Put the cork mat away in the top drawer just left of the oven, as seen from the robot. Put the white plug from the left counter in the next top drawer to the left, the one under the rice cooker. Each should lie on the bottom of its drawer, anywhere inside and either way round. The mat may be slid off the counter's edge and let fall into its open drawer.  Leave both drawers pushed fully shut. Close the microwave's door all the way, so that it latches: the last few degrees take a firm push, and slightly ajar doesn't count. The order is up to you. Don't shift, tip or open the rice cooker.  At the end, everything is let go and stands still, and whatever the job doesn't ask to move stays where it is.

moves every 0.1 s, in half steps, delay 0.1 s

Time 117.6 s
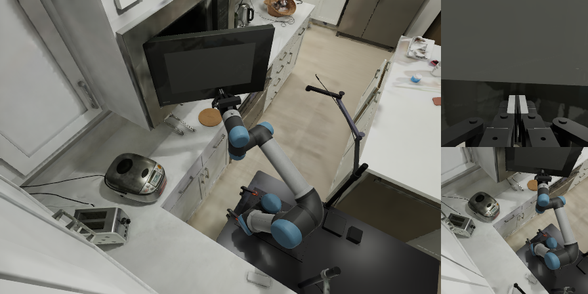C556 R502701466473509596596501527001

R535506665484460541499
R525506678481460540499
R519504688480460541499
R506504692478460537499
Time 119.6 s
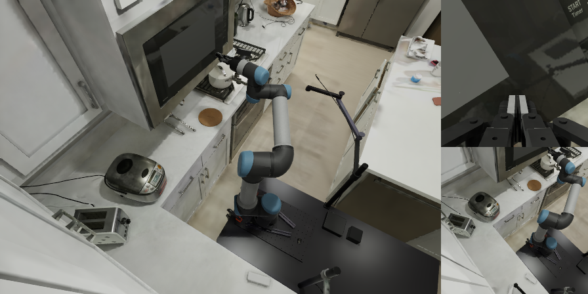C556 R496702532428509569563551559001

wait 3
R499500503
R495500504
R492500506
R489500510
R489498510
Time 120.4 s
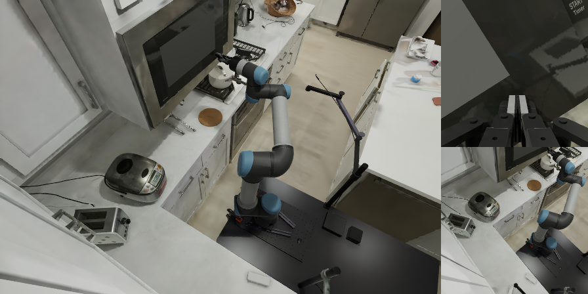C556 R495702533428509569563551559001

R487498511
R487498511
R487498511
R488498512
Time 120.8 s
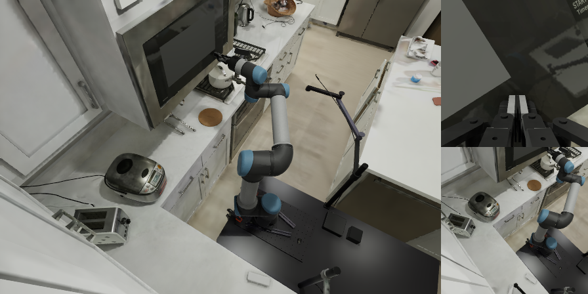C556 R493702534428509569563551559001

R488498512
R488498512
R488498512
R488500512
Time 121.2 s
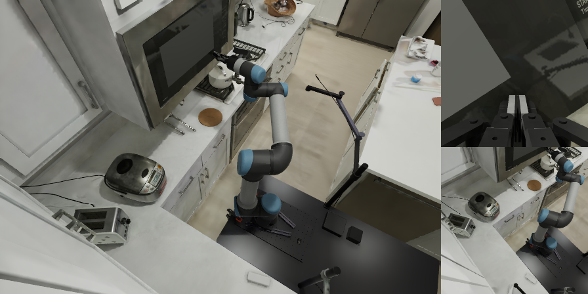C556 R492702535428509569563551559001

R488500512
R490500511
R490500511
R491500509
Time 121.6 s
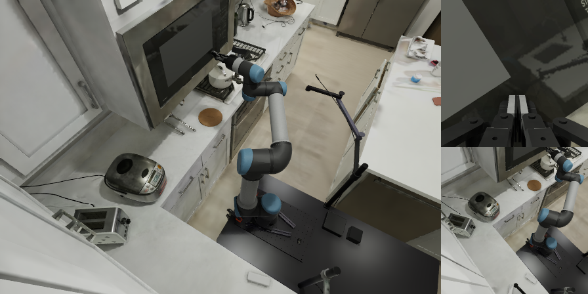C556 R490702536428509569563551559001

R493500508
R495500507
R495500507
R495500507
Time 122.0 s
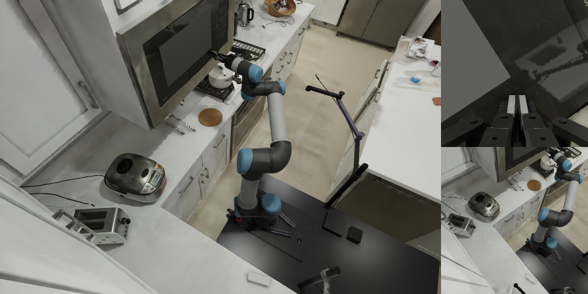C556 R489702537428509569563551559001

R495500507
R495500507
R495500507
R495500507
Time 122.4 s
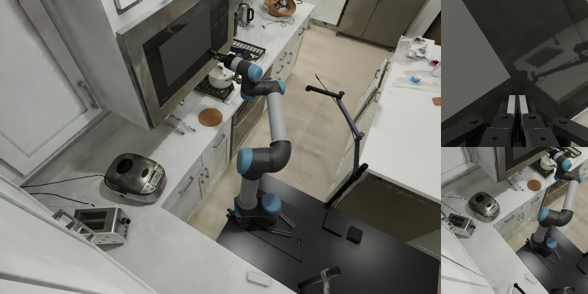C556 R489702537428509569563551559001

R496500506
R496500506
R496500506
R500500500
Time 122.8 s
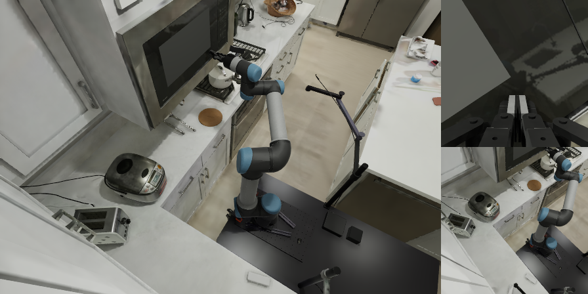C556 R488702537428509569563551559001

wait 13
R519504489
R540508477
R581518452
R619528430
R642560417494502501499
R655590411487502500499
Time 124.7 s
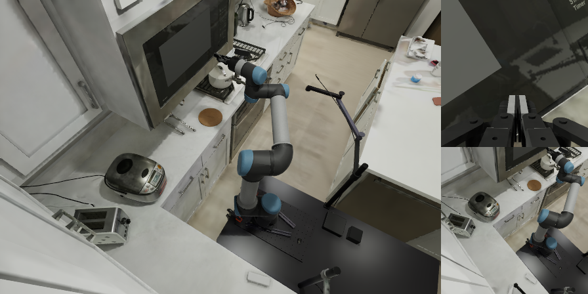C556 R501706531428510569563552558001

R634636423476506500514
R612672438467508500500
R579700458458510500506
R556718473453512500506
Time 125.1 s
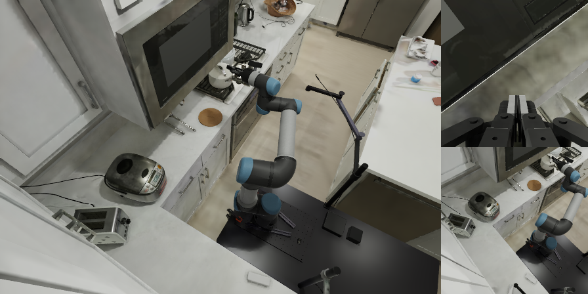C556 R514722523430517569564557551009

R539730484449512500500
R527736492449512500495
R522738494447512501500
R518740496446512499505
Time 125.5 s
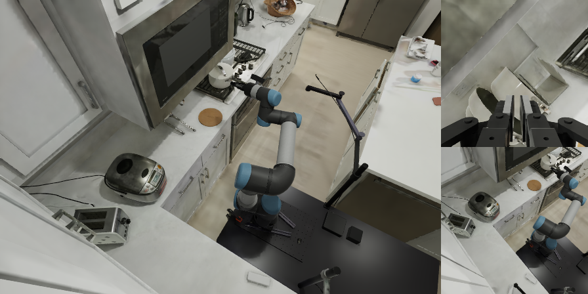C556 R518749522433531567566566535007

R516740497446512499508
R516740497446512499506
R514742498446512499508
R514744498445512500507
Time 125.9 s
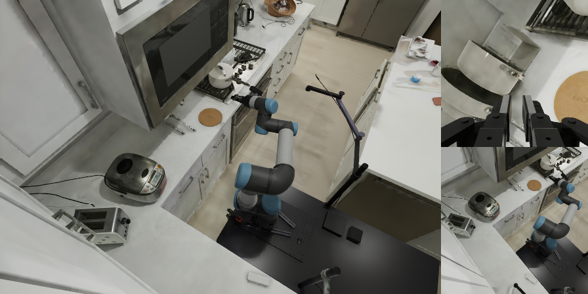C556 R520777522436545562567572516014

R514744498445514500507
R513744496445514500506
R513744496445514500507
R513742496445512500506
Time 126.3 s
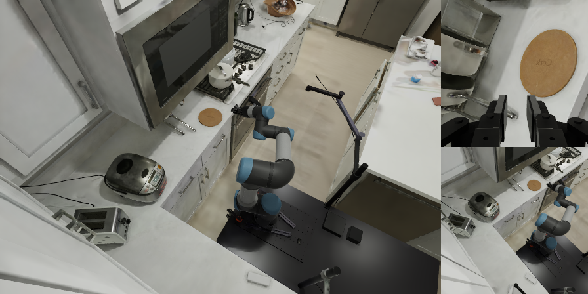C556 R522806522439559554568574496020

R510742497446512499506
R506742499449512500506
R495742504454512497505
R486740509459512497500
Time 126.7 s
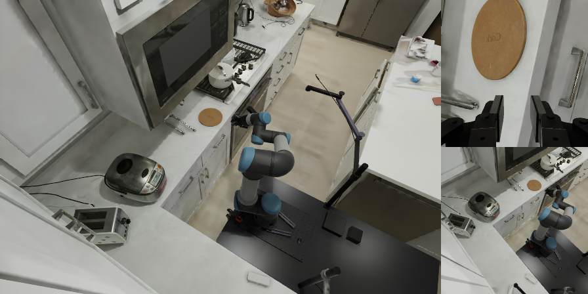C556 R523835523442569542567571477025

R472736516465510497500
R459730522471510494500
R453710522478508495500
R451688523484508494500
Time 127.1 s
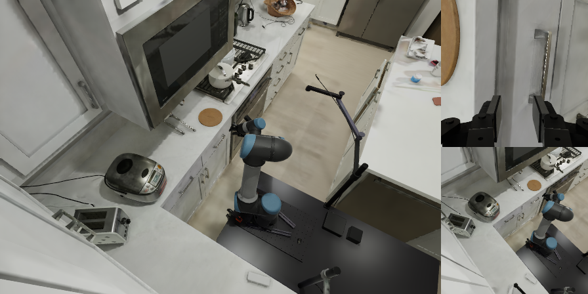C556 R519863525444576534567565464027

R458650523488506494500
R465618519493504495500
R477578513496504495500
R486546509
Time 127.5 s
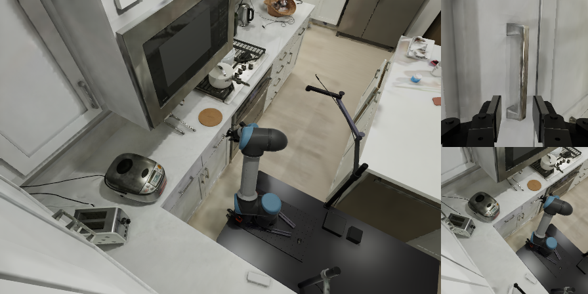C556 R514880527447578532567562459027

R494524505
R497512504
R499506503
hold
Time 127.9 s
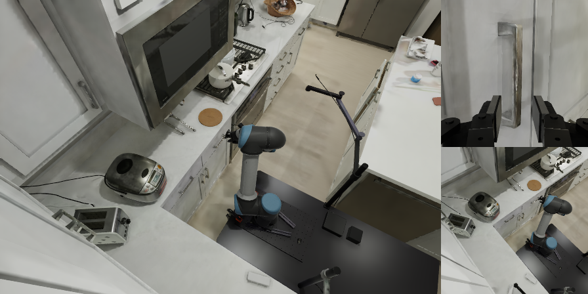C556 R513883528448579532567561459027

hold
hold
hold
hold
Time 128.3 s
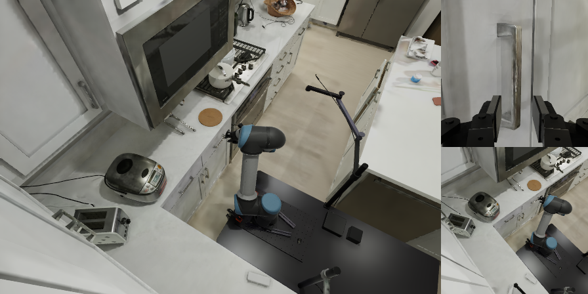C556 R513883528448579532567561459027

R490518507
R478538515
R463564524
R449584533
R448586534
R448582531
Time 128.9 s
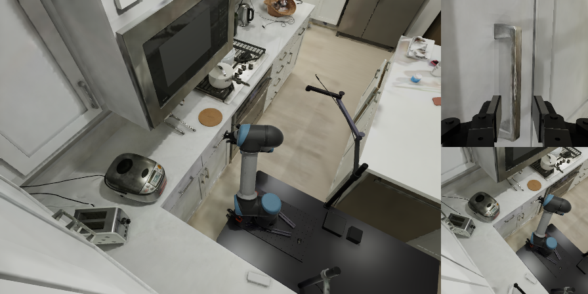C556 R509891531448579532567561459027

R455570526
R460562523
R472544516501498502489
R483528510501498502489
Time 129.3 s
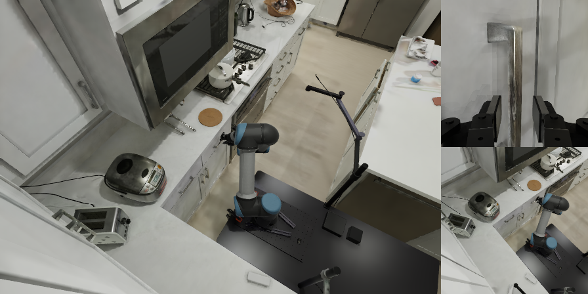C556 R503899534448579532567561459027

R489516505500498500489
R495508503
R496502500
hold
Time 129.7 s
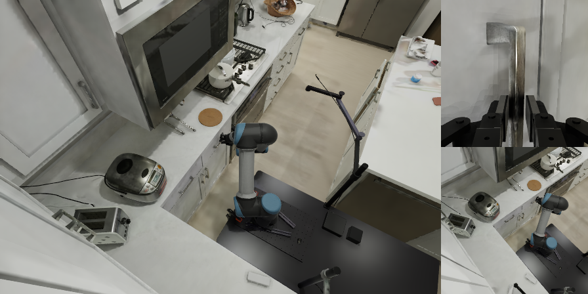C556 R502901535447579532567562459016

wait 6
R505500496
R510500493
R524500484
R536500478
R560500463
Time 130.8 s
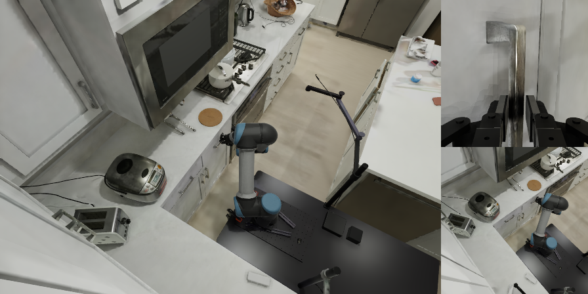C556 R504901534448579532568561460016

R581500450
R608500433
R632500419
R651500408
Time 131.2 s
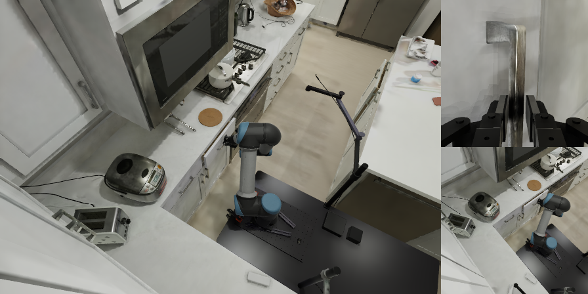C556 R513901528447579532568561460016

R663500400
R670500397
R674500395
R675500394
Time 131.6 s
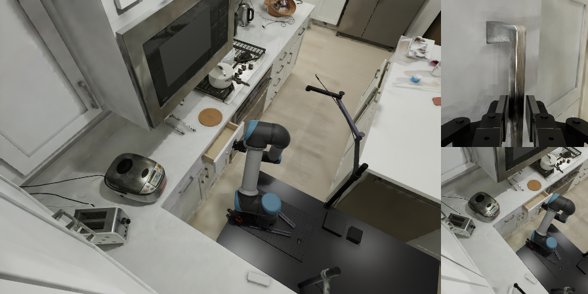C556 R532901517447579532568562460016

R675500392
R665500399
R653498407
R625498423
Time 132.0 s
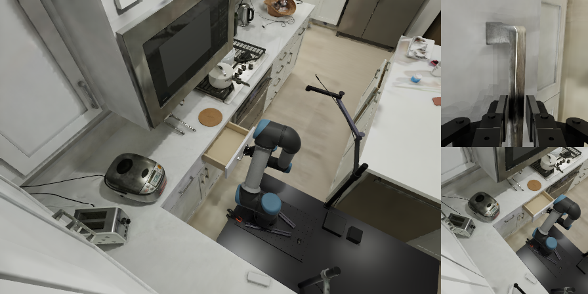C556 R554901503447579531568561460016

R601498438
R569498458
R543498473
R524498484
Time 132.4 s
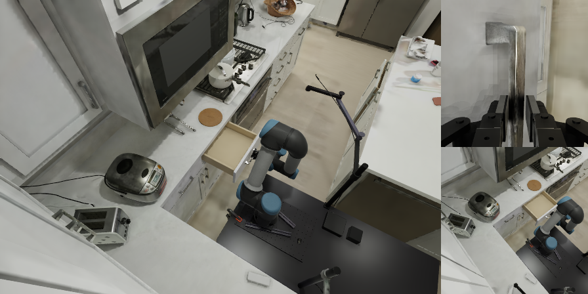C556 R563901498447579532568561459016

R514498491
R507498497
R505498497
R504498498
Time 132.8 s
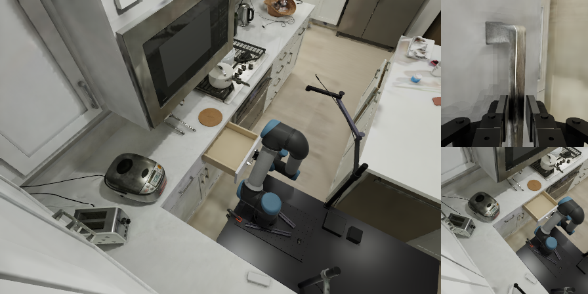C556 R565901497447579532568561459016

hold
hold
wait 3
R511482495501500502512
R523464489501500502512
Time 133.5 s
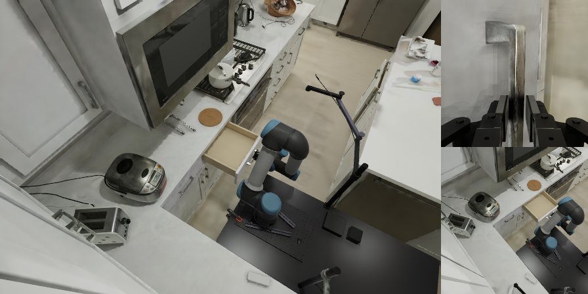C556 R565901497448579532568561459016

R532418483501500502512
R535376481500500500512
R521334488
R505306496
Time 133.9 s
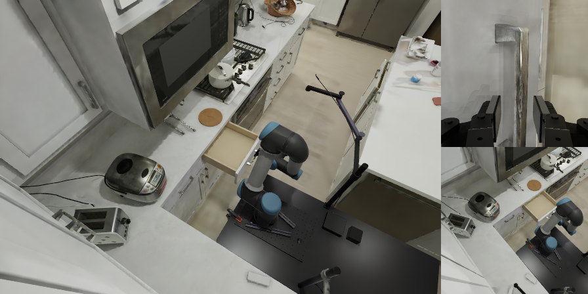C556 R569888495447579532567561459028

R476294518500502500500
R449292538
R414312566499506498495
R387334589499506498495
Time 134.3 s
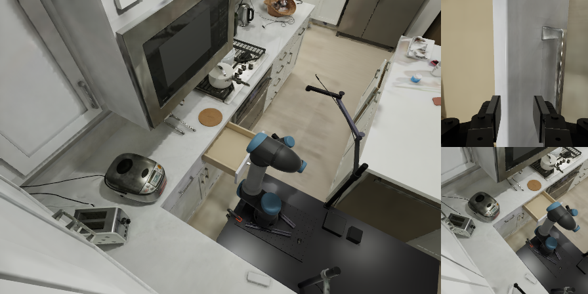C556 R566867497448579532567561458028

R362364610498508496491
R345390625498510496491
R332412636498510496490
R326428641498512496492
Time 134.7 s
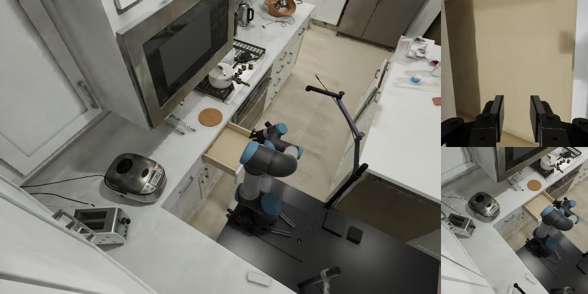C556 R548850512451581533566559454020

R321438645498512496491
R319444646498512496492
R318446647498512496491
R318448647498512496492
